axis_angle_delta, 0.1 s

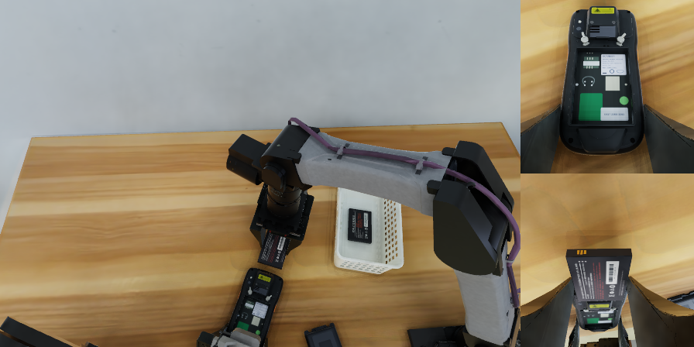R 208 4 45, -4 -4 -100, -36 -93 5, 49. L 47 74 19, 87 -39 -30, -41 -91 2, 72. Camera -52 85 725, 52 -8 -85, -8 -100 4

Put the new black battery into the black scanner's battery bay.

right position: -3.2 2.1 2.6; rotation: 0.81 -0.33 -0.49 3.2; gripper: 0.7
left position: 0.3 0.6 -0.4; rotation: 0.88 0.30 0.38 1.6; gripper: 3.0
